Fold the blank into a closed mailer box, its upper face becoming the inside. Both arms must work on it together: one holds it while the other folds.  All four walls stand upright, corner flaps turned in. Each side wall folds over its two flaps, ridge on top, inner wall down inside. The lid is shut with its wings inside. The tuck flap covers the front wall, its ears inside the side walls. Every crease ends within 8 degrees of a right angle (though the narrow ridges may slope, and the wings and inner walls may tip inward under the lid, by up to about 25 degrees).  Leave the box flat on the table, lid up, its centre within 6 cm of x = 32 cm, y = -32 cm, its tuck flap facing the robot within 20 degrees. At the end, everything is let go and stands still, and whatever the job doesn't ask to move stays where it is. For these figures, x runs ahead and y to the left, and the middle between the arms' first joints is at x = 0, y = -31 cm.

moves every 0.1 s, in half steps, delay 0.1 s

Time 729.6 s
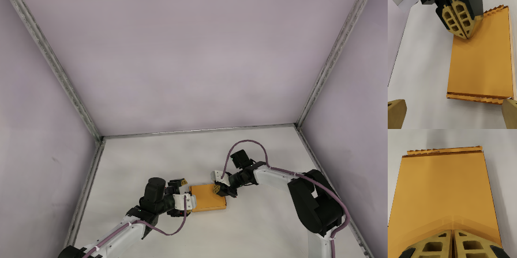C548 R515709350425565493494504600000 L489694340563557553516557419080

R502508498506500494500 L484556459471502510500
R502508500506500492500 L488544469478500507500
R502508500506500492500 L491536475482500507500
R504508500506500492500 L495528480486500505500
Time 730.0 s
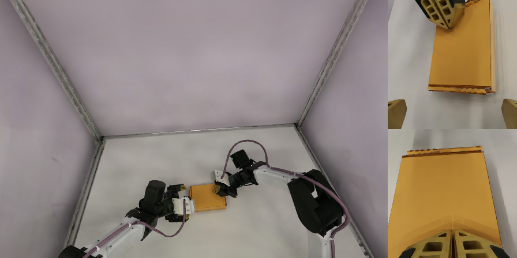C548 R515709350425565493494504600000 L487699336562563547514550415080

R504508500506500492500 L497518488490500503500
R502508500506502492500 L500512494494500502500
R502508500506502492500 L502506498
R504508500506500492500
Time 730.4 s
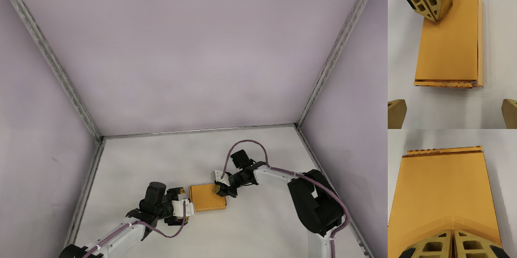C548 R515709350425565493494504600000 L487702334560567544513546412080

R502508498506500494500 L502496502
R502506498506500494500 L502496504
R504508500506502492500 L502496504
R504508500506500492500 L502496502
R504508500506500492500 L502496504
R502508500506500492500 L502496504
R502508500506502492500 L500496504
R504508500506502492500 L500496504
R504500498506500492500 L502496504
R504492498506500494500 L502496502
R506482500506500494500 L502496502
R508470500506500492500 L500496504
R532454498506502492540 L502496504
R556440495506502492540 L502496502
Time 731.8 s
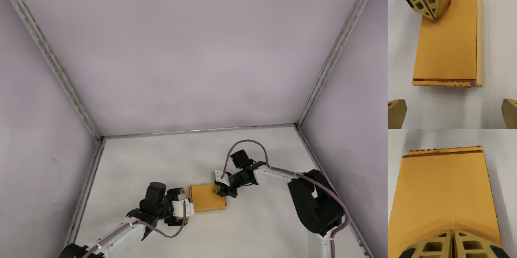C548 R516709349425566492494506600007 L487703334560567543513545412080

R574440498512502495540 L502496502
R580442508518502499540 L500496504
R569444514524502503540 L500496504
R543446522526500505523 L502496502
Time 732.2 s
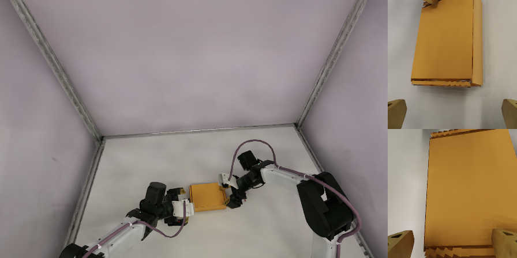C548 R525708343429569486494514599074 L487703334560567543513545412080

R531446526528500508506 L502496502
R525444527530500510500 L502496502
R527442525530500510500 L500496504
R525440527528500510500 L500496504
